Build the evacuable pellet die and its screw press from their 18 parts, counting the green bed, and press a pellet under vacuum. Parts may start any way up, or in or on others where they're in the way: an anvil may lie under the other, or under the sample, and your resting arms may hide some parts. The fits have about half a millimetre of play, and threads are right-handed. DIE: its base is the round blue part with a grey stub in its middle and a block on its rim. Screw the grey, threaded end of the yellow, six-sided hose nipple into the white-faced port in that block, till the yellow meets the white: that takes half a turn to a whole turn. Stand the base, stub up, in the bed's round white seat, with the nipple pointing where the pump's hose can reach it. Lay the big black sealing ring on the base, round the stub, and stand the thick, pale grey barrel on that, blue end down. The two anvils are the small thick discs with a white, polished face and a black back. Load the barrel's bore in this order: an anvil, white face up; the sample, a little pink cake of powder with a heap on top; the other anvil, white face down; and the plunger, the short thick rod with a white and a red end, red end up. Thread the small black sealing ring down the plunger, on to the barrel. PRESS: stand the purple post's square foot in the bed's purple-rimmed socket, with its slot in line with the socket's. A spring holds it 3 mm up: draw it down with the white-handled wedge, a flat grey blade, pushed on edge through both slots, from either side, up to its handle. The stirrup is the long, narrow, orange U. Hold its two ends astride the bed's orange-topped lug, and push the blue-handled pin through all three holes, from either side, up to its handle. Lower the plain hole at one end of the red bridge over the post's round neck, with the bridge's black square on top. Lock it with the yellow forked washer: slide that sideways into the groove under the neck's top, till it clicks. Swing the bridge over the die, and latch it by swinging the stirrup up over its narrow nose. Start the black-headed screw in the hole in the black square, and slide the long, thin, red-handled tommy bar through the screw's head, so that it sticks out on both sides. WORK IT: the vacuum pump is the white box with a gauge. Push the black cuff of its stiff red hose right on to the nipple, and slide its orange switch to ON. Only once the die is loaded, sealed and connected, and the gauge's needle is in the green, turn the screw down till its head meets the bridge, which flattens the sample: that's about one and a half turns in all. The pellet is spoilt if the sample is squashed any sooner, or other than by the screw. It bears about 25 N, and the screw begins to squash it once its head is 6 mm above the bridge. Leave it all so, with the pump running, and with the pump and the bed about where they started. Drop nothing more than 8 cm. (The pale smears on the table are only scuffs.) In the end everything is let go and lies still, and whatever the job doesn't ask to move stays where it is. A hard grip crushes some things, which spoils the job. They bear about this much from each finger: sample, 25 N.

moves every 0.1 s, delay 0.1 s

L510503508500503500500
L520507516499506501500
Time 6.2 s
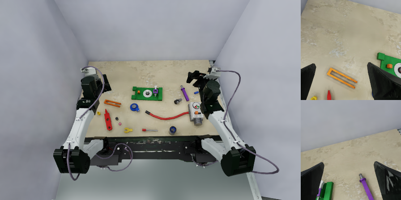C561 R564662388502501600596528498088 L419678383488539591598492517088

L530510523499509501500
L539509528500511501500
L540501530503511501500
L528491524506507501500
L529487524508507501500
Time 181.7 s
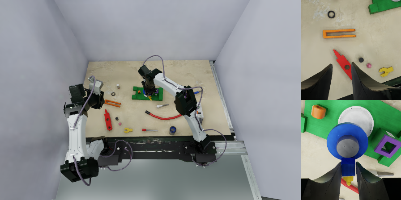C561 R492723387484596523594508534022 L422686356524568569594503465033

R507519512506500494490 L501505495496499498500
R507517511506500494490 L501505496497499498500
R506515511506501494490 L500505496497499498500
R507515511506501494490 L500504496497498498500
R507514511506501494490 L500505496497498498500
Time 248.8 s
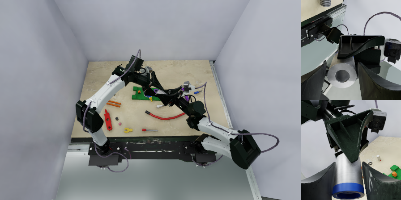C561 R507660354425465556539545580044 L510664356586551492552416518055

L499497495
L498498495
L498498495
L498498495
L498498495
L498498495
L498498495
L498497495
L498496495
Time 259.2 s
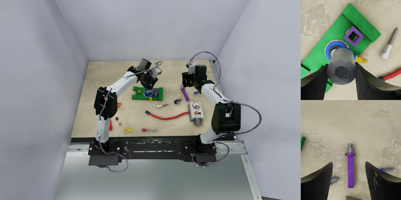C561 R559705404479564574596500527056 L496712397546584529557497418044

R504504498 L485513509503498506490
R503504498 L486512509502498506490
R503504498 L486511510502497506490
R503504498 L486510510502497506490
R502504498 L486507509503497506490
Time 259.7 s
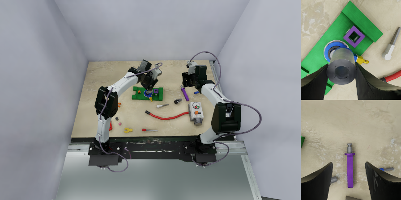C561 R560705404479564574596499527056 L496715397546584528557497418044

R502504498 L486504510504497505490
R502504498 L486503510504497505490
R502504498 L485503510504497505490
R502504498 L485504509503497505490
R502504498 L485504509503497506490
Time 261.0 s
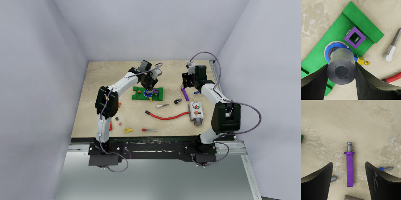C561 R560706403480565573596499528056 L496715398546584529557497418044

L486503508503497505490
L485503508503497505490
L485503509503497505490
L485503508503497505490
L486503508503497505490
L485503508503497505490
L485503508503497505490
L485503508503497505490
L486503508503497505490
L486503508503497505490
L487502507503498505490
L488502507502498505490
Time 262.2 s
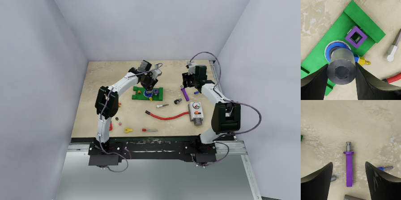C561 R560706403480565573596498528056 L496715398545584530558498418044

L488502506502498504490
L489502506502498504490
L489501506502498504490
L489502506502498504490
L489502506502498504490
L489502506502498504490
L489505506502498504490
L489508506501499505490
L490508505501499504490
L491509504500499504490
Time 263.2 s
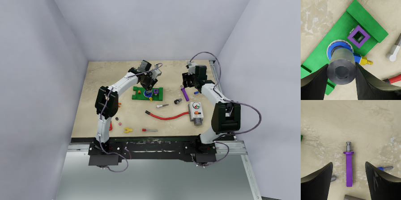C561 R560706403480565573596498528056 L495716399543585530558500419044

L492510503500499504490
L493511503499499504490
L493511503499499504490
L493510503499499504490
L493508503500499503490
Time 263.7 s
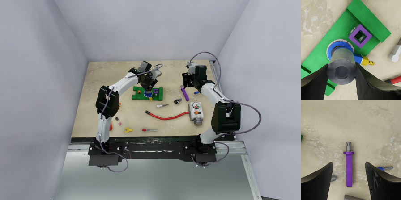C561 R560706403480565573596498528056 L494718399542586529558499419044

L493504504
L494503504
L494503504
L494503504
L494503504
L494503504
L494503504
L494503504
L494503504
L494503504
L494503503
L495502502
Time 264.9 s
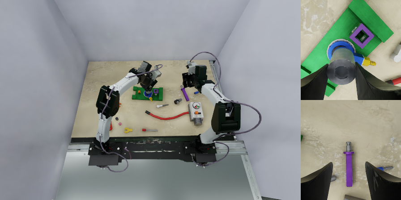C561 R560706403480565573596498528056 L493719399541586530558500419044

L497501501
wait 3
L500504500
L500507500499500501490
L500507500
L500508500
L500507500
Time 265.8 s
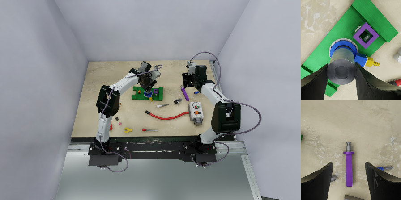C561 R560706403480565573596498528056 L493721400539587529559501419044

L500505500499500501490
L500505500
L500504500
L500503500
hold
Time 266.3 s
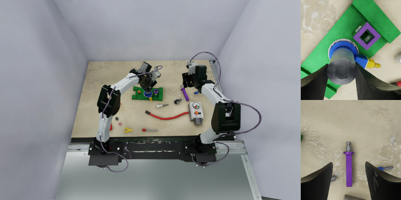C561 R560706403480565573596498528056 L493722400539587529559500419044

hold
L500500500500500500526
L500500500500500500526
L500500500500500500522
hold
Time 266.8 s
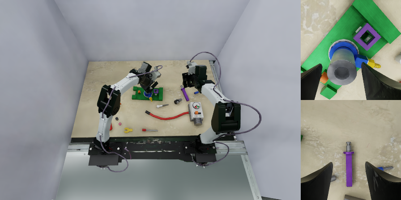C561 R560706403480565573596498528056 L493722400540587529559501419069

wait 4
R500513496495500498500 L499488499501499499500
R501526493491501497500 L499476499503499498500
R502535491488501495500 L499462497503497495500
R503539488486501494500 L500447494503494492500
R503533488488500495500 L500441494503493490500
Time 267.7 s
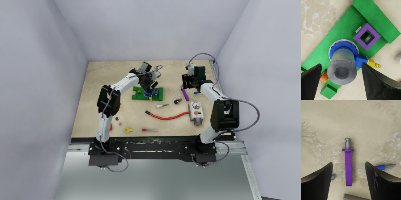C561 R562714402483572567596498526056 L493720400540587529559500419069

R501526490491499496500 L501433491500490487500
R499522492494499497500 L502432488497488484500
R498519494496499497500 L503440486495488484500
R498519495497499498485 L502441481493488483500
R497519495497499498485 L502441477492488483500
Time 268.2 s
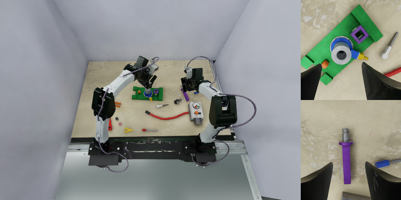C561 R563721400486578561596497526052 L492703398545582535568493427069

R496518495498499499489 L503442478492489483500
R496518495 L502439476492488482500
R496517494 L502437474491488481500
R496517493 L501440473491489482500
R496517493 L500439471490489482500
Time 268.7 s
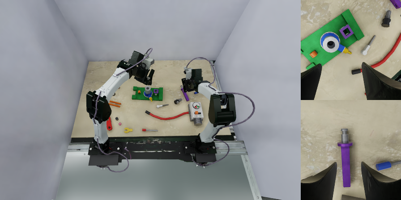C561 R563724401486578561597497526041 L491688393553577535576476439069

R496516493 L500439470490489482500
R496515493 L499442469490490483500
R496514493 L498442467490490482500
R496514493498499499500 L497442465489491482500
R496514493497499499500 L497446466490492483500
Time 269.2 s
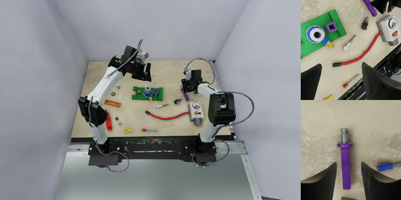C561 R563725401486578561597497526041 L490672385560572535578458453069

R496514492497499499500 L497447466490492484500
R496512492498499499500 L498451467490493485500
R496510492 L499460471492495487500
R496509492 L498464474493496488500
R496509492 L498468475493496490500
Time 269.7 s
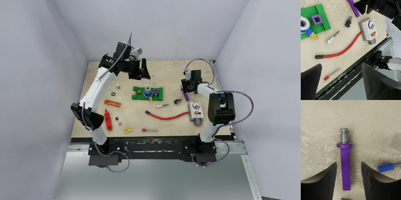C561 R563726401486578561597497526041 L489660378566567535575445464069

R496509492 L498472479494497491500
R496509492 L499472480496498491500
R496509492 L498473480497498492500
R496509492 L498474481498499492500
R496508493 L499475482498499493500
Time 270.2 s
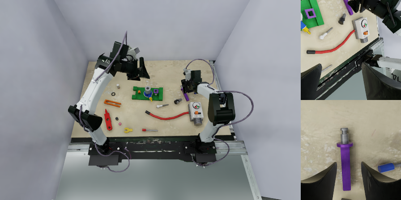C561 R562728400486579560596497526041 L488656375567566534574440470069

R497504496 L499476483498499493500
L500478485498500493500
L499479485498500493500
L499478485499500493500
L499477485500500494500
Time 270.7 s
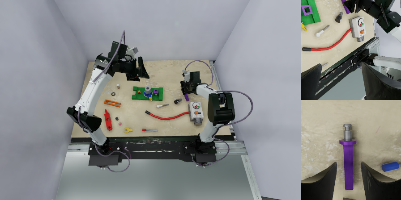C561 R562729399486579559596497527041 L488654373568565533573437474069

L499477485500500494500
L500479486500501494500
L500481487500501495500
L500482488500501495500
L500482488501501495500
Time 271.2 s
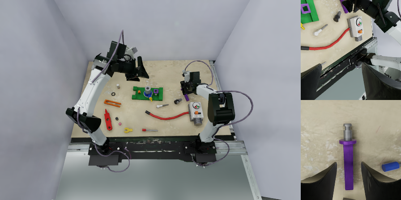C561 R562729399486579559596497527041 L487652372569564533572436474069

L500483489501501495500
L500484489501501495500
L500484489501501495500
L500484489500501495500
L501485490500501496500
L501486490500501496500
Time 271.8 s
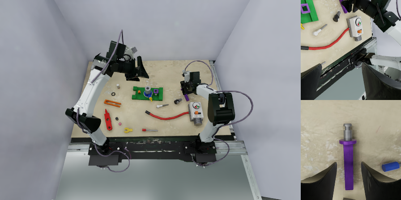C561 R562729399486579559596497527041 L487652372569564533572436474069

L501486490500501496500
L501486491500501496500
L501486491500501496500
L501486491500501496500
L501487491500501496500
L501487491500501496500
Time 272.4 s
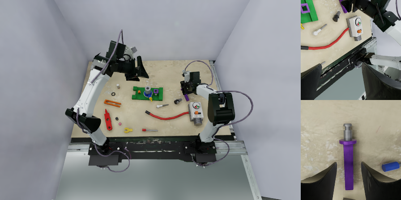C561 R562729399486579559596497527041 L487651372569564533572435474069

L501488491500501496500
L500488492501501496500
L500489492501501497500
L500489492501501497500
L500489493501501497500
L500489493501501497500
L500489493501501497500
L500489493501501497500
L500489493501501497500
L500490493
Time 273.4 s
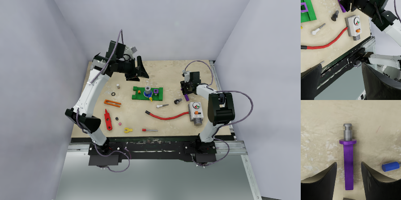C561 R562729399486579559596497527041 L488650371570563533571434474069

L500491494
L500495497
hold
hold
hold
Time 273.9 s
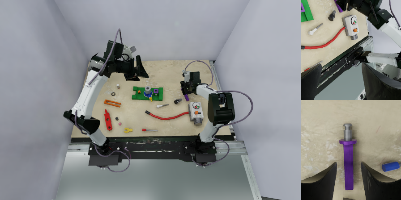C561 R562729399486579559596496527041 L487648369572561533569433473069

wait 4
R500505501499500500500
R500511501497500500500
R500511501
R500515501497500500500
R500518501496499500500
R500519501496500499500
R500520500495500499500
R500519500496500499500
R500518501496499500500
R500518501496500500500
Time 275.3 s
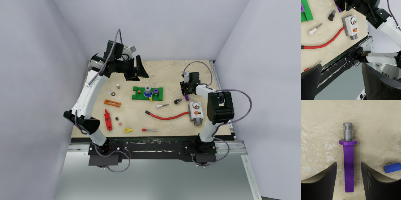C561 R562732399487580558596497527041 L487648369572561533569433473069

R500518500496499500500
R500517500496499500500
R500514501497499500500
R500513501
R500512501
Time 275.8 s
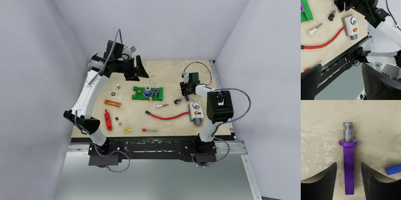C561 R562733399487581557596497527041 L488648369572561533569433473069

R500512500497500500500
R500512500497499500500
R500512500497499500500
R500512500497500500500
R500512500497500500500
R500512500497499500500
R500512500497499500500
R500512500497500500500
R500512500497500500500
R500512500497500500500
R500512500497499500500
R500512500497500500500
R500511500
R500507501
R500506501
R500507501
R500506501
R500507501
R500507501
R500507501
R500507501
R500507501
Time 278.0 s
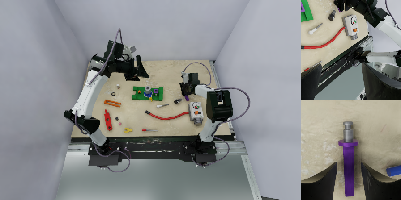C561 R562735399487582556596497527041 L488648369572561533569433473069

R500506501
R500502501
R500498503
R500497503
R500496503
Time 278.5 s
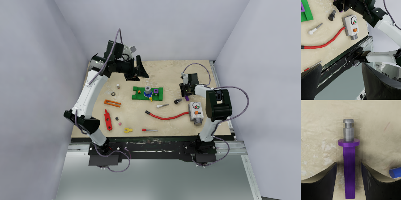C561 R562737398487583555596497527041 L488648369572561533569433473069

R500497503
R500497504502500500500
R500497504
R500497504
R500498503
R501498502
R501498501
R501499501
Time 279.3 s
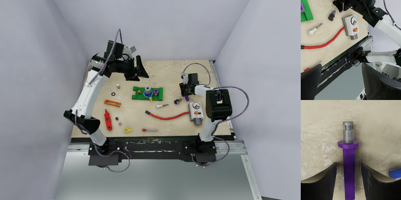C561 R562737399487582556596497527041 L488648369572561533569433473069

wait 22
R500499500500500500467
R500499500500500500467
R500499500500500500476
R500499500500500500490
R499499500500500500490
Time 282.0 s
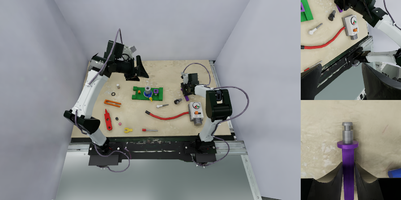C561 R562737399487582556596497527018 L488648369572561533569433473069

R499499500500500500490
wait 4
R500487500502500500490 L506505503501498500500
R500475501505500501490 L512511506503497500500
R492462501508498503490 L514513508503496500500
R484451502511496505490 L514509507504497500500
R480450504512495506490 L511497506507497499500
R470454502511492508490 L508494507507497499500
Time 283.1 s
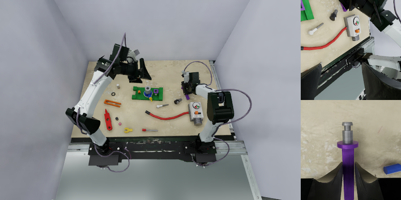C561 R561727400485578561596496528018 L492654372571562533570433476069

R461461499509490510490 L507497505505498499500
R456462498509489511490 L506499504504498500500
R465468499508491510490 L505499503503498500500
R465463499509491511490 L504500502503499500476
R465460498510491511490 L505501503503499500476
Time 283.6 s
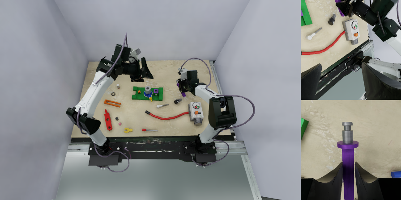C561 R550719399473572564592501538018 L494654373571561535570433475062

R459455497511489512490 L505502503503499501483
R464460498510491511490 L504501502
R464459497510490512490 L504501502
R464457496510490512490 L504502503
R460452494511488513490 L504503503
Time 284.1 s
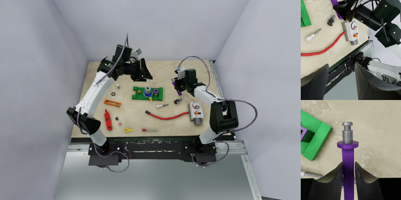C561 R540711397461566565588506547018 L495655373572560535569433474045

R465456496511490512490 L504503503
R465452494512489513490 L503504503
R465450493512489513490 L503504503
R461447490512487514490 L504505504
R466453492511489512490 L503504503
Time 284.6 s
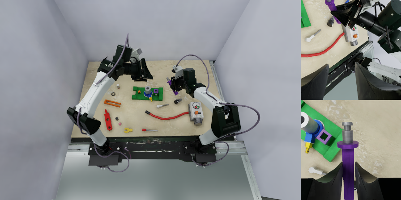C561 R530702393448558563581510557018 L495655373572560536569433474045

R466451490512489513490 L503504503
R466448488512488513490 L503504503
R463443484513486514490 L503504503
R468450487512488513490 L502504503
R469448485512488513490 L502504503
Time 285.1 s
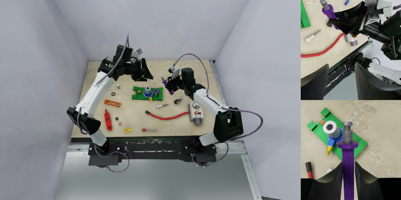C561 R520692387436549559572513568018 L495655373572560536569433474045

R469448483511488513490 L502504503
R468447480511487513490 L502504503
R467443476512485514490 L502505503
R470443477512486514490 L502504503
R477449482511489513490 L502504502
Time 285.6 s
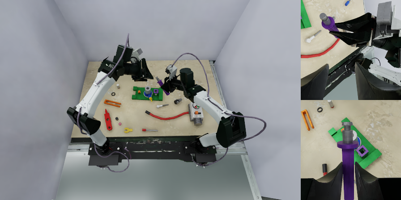C561 R512683380425540553563515577018 L496655374571560536570433473045

R479452484510490512490 L501502502
R482456485509491511490 L501502501
R484460487509492510490 L501502501
R484461488509492509490 L501502501
R486461489509492509490
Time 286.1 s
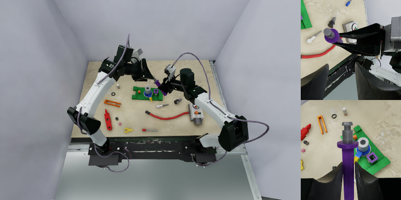C561 R508678376420534549556516581018 L496656374571560537570434474045

R487463490509493509490
R488463490508493509490
R488462490509494509490
R489464491508494508490
R489465492508495508490
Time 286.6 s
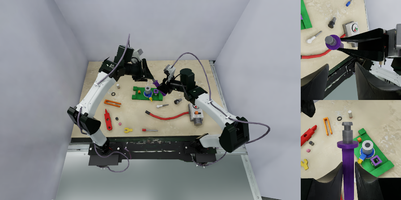C561 R506675373417531546553516584018 L496656374571560537570434474045

R490465492508495508490
R490466493508495508490
R491465492508495508490
R492466494508495508490
R492467495508496507490
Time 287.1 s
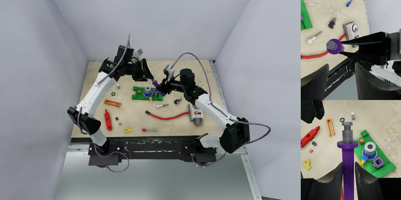C561 R505674372416530545551516584018 L496656374571560537570434474045

R492468495508496507490
R493469496508496507490
R493469496508496507490
R493469496508497507490
R493469496508497507490
R493469496508497507490
R493470497507497507490
R494471497507497506490
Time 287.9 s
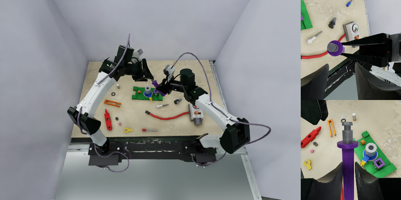C561 R505673372415530544550516585018 L496656374571560537570434474045

R494471497507497506490
R494471497507497506490
R494471497507497506490
R494471497507497506490
R494473497507497506490
R495480497505497505490
R497489498503498503490
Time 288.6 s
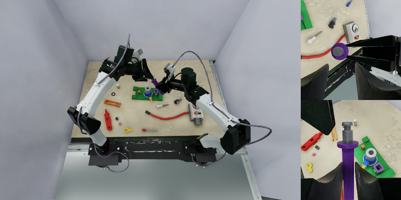C561 R503667371413523544548513587018 L496656374571560537570434474045

R498498500
hold
hold
hold
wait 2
R500502500
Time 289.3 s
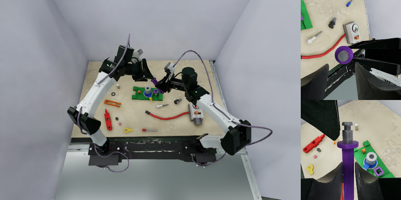C561 R503666371413522544547513587018 L496656374571560537570434474045

R500502500
R500503500
R500503500
R500503500
R500503500
R500503500
R500503500
R500503500
R500503500
R500503500
R500503500
R500503500
R500503500
R500503500
R500502500
R500503500
R500503500
R500502500
R500502500
R500503500
R500503500
R500503500
R500502500
R500502500
R500503500
R500502500
R500503500
R500502500
R500502500 L504502501499500499500
R500503500 L507504502498501499500
R500502500 L508505503
R500503500 L509506504
R500503500 L509503504499501498500
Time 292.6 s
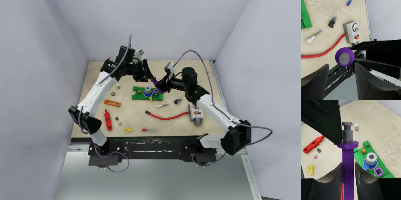C561 R503665371413521544547513587018 L497658375570562535571434475045

R500503500 L508499502
R500503500 L507499502
R500503500 L507500502500502498500
R500502500 L507501502
R500502500 L507502502
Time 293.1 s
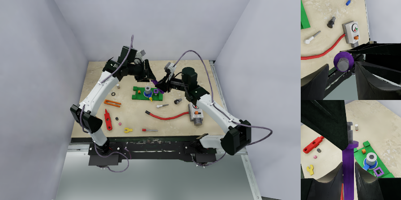C561 R503665371413521544547513587018 L499659375571562535570433475045

R500502500 L506500501
R500502500 L504498501
R500502500 L503497501
R500502500 L502498501
R500502500 L502498500
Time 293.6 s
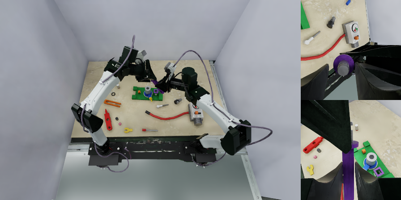C561 R503665371413521544547513587018 L500660376571561534570433475045

R500502500 L502498500
R500502500 L502498500
R500502500 L502498500
R500502500 L502498500
R500502500 L502498500
R500502500 L502498500
R500502500 L502499500
R500502500 L502499500
L502499500
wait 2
L502500501
L503502502
L503503502
L504503502499500500500
